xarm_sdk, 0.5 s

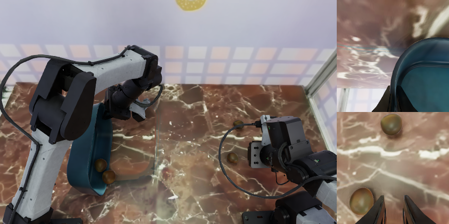R 195 -268 66, 55 7 -83, 1 -100 -7, 20. L 325 173 62, -7 62 -78, -99 -12 0, 5. Camera -81 11 697, 55 -5 -84, -4 -100 3
right.set_servo_cartesian([195.5, -268.3, 65.7, -175.2, -33.5, -1.9])
right.set_gripper_position(175)
left.set_servo_cartesian([325.3, 173.2, 62.1, 179.8, 38.3, -83.4])
left.set_gripper_position(45)

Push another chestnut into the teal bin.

right.set_servo_cartesian([191.0, -273.2, 42.9, -175.6, -31.7, 0.3])
right.set_gripper_position(176)
left.set_servo_cartesian([323.5, 173.5, 63.5, 181.0, 38.0, -82.2])
left.set_gripper_position(0)
